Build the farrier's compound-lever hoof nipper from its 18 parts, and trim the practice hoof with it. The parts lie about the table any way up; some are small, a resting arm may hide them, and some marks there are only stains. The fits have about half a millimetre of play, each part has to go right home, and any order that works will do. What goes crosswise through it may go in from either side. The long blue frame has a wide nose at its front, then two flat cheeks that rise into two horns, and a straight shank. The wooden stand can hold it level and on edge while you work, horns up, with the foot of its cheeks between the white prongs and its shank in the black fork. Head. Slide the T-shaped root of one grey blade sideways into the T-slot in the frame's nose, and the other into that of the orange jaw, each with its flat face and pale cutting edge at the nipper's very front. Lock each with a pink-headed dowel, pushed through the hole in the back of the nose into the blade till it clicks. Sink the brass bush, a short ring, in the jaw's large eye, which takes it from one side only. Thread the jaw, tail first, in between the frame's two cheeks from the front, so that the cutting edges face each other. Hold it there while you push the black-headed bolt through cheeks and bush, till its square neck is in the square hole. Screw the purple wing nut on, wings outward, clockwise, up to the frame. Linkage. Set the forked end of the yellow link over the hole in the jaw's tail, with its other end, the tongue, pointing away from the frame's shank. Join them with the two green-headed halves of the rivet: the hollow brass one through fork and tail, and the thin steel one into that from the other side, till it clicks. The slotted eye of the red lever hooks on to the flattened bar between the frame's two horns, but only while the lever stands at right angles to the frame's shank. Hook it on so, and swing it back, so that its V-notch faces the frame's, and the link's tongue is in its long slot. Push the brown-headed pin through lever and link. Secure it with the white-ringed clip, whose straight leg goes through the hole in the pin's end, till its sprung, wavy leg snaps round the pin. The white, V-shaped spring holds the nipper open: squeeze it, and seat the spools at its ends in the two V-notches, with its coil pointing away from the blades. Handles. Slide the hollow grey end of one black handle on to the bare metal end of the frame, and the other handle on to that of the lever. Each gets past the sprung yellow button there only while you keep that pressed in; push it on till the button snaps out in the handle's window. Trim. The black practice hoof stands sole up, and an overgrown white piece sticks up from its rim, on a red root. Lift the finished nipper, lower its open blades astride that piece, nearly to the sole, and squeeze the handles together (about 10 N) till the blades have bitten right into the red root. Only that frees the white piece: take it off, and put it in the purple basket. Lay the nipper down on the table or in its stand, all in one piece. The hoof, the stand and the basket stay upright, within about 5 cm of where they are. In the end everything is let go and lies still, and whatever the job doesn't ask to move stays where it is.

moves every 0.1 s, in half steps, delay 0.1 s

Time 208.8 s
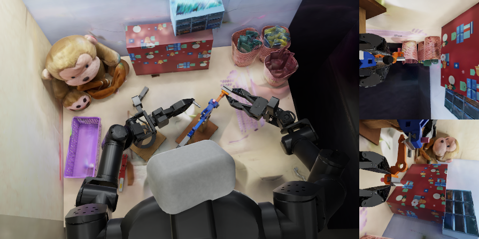C569 R546786389420517558556488582025e604726288 L509779377586500551503400495020e435741276

hold
hold
R500502498496500502490
R498504496496500504490
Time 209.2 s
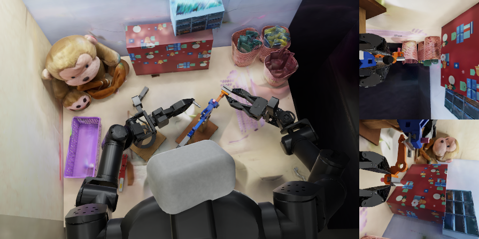C569 R546786389420517558556488582025e604726288 L509779377586500551503400495020e435741276

R498502496
hold
hold
hold
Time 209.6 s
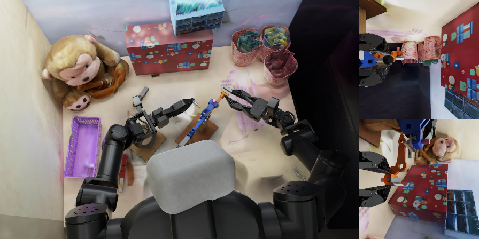C569 R546787388420517557556490582025e604727288 L509779377586500551503400495020e435741276

hold
R496500500498500502490
R494502498496500504490
R494500498
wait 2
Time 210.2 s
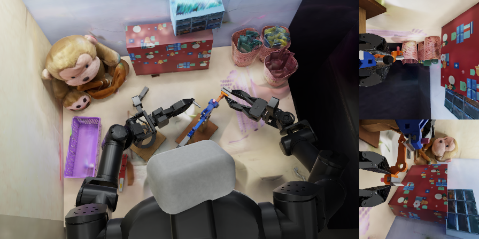C569 R545787388420517557556492582025e604727287 L509779377586500551503400495020e435741276

hold
hold
R498502498
R498504494
R498502496
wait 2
